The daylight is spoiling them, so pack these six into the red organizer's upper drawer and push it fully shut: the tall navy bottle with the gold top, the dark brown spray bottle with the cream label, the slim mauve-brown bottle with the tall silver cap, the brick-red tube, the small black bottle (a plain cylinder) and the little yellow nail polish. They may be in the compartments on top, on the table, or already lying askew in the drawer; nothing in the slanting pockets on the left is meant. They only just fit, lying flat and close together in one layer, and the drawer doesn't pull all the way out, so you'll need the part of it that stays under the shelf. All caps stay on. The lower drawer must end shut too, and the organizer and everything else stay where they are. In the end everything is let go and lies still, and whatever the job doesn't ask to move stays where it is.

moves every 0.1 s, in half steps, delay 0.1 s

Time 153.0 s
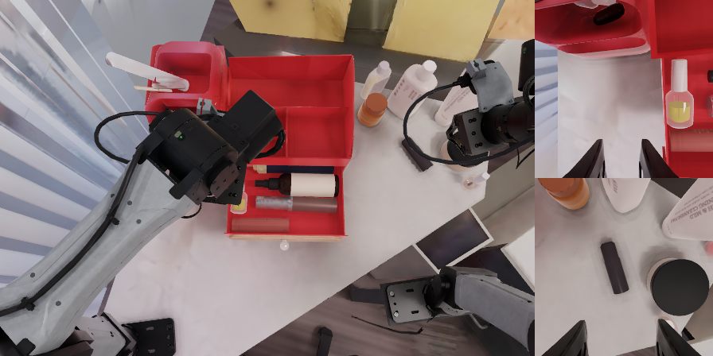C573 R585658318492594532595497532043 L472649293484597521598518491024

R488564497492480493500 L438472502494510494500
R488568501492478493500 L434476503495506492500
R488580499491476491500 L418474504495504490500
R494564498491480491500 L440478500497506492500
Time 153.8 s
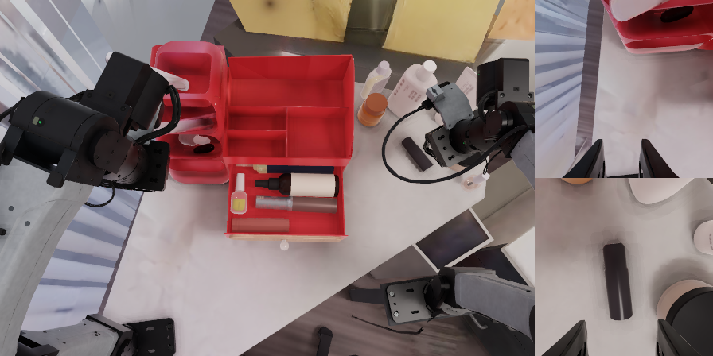C573 R582678320493596527587493549043 L449641295492598519599509495024

R497538492493488491500 L446476504509504489500
R498516494496492496500 L441474508511502489500
R498510496498494496500 L425470509515496487500
R498510494 L447474506513500491500
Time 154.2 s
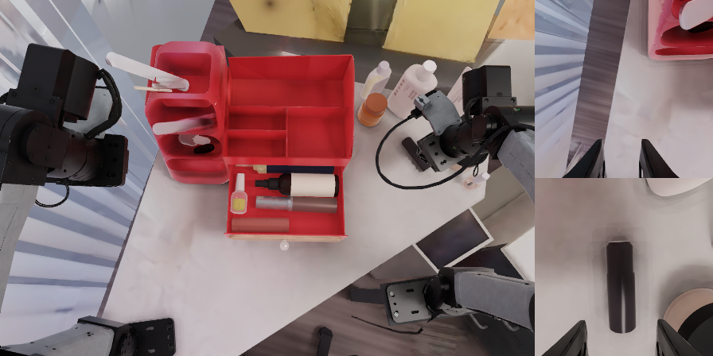C573 R582682320494597525585492553043 L437638296496597525600504501024

R498510494 L448472504515502493500
R498510494 L441470506517500493500
R498508496 L427466505520496495500
R498508496 L448468502518500495500
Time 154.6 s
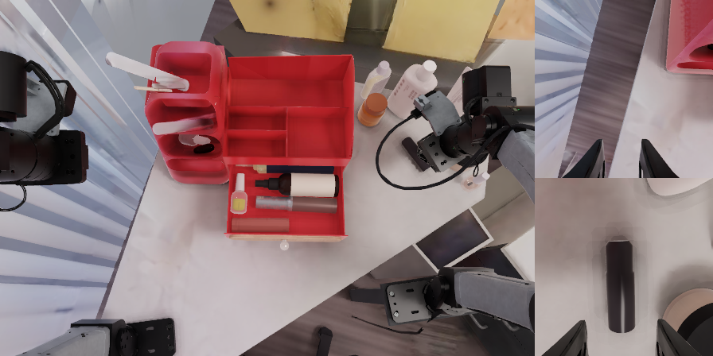C573 R582682319494597524584492553043 L427634296497595532600501507024

R498508496 L458470501516502497500
R496508496 L464474502514502499500
R496508496 L464474504514500501500
R498506496 L468472502514500501500
